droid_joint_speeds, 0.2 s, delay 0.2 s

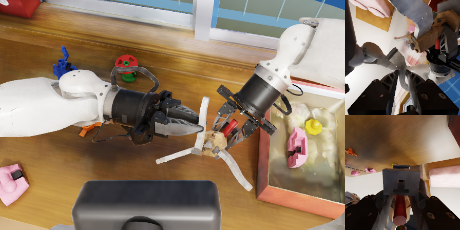R joints 31 -50 -60 -90 -108 44 -77, 293 -116 222, -56 60 -57, -67 -73 -10, 30. L joints 0 -40 25 -108 78 10 57, 272 -61 339, -30 -94 15, 86 -34 -39, 17. Camera 0 -25 854, 49 2 -87, 2 -100 -1

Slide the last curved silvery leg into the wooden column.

[0.01, 0.02, 0.01, -0.07, -0.05, 0.02, 0.06, 1.00, 0.01, 0.01, -0.01, -0.01, 0.01, 0.08, -0.01, 1.00]
